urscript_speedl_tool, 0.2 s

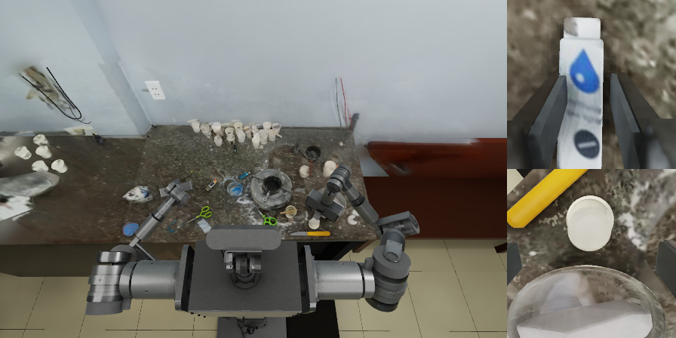R 296 1194 464, 0 100 -1, -79 0 61, 68. L -399 1293 650, -12 90 41, 96 0 28, 22. Camera 1315, -1 86 52, 100 1 0

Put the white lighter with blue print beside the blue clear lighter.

speedl(in_tool([0.000, 0.000, 0.000, 0.00, 0.00, 0.00]), a=5) # right
rq_move(37) # right
speedl(in_tool([0.000, 0.000, 0.000, 0.00, 0.00, 0.00]), a=5) # left
rq_move(255) # left
